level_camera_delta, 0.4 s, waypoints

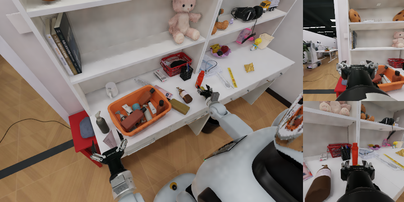R 403 815 788, -5 21 98, 100 0 5, 66. L -199 563 254, -47 6 88, 88 1 47, 102. Camera 895, 0 79 61, 100 0 0

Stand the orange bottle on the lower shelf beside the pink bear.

R497512565501501500499
